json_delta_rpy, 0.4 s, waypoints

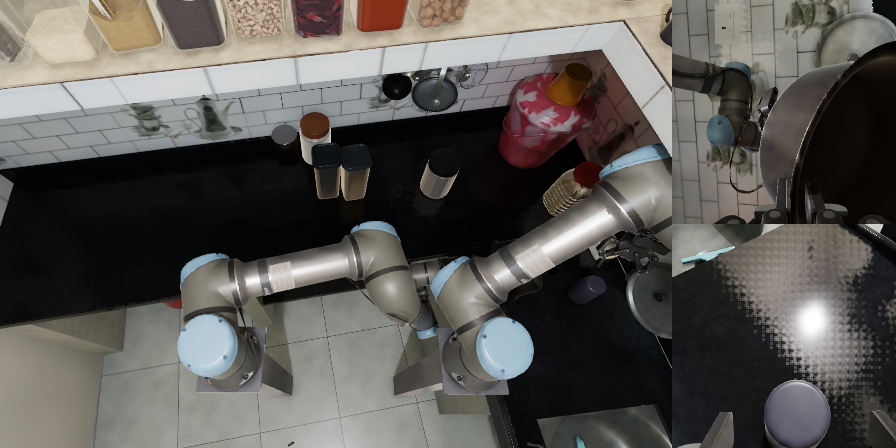R 274 -824 172, -54 31 -79, 49 87 0, 88. L 293 -455 203, 7 -98 21, 3 -20 -98, 13. Camera -126 43 1276, 46 0 -89, 1 -100 0

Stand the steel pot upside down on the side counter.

{"right": {"position": {"x": 0.0, "y": 0.1, "z": -0.1}, "rotation": {"roll": -0.1, "pitch": 0.0, "yaw": 0.0}}, "left": {"position": {"x": -3.4, "y": -2.1, "z": -43.9}, "rotation": {"roll": -0.2, "pitch": 0.8, "yaw": -0.3}, "grip": 0.00}}
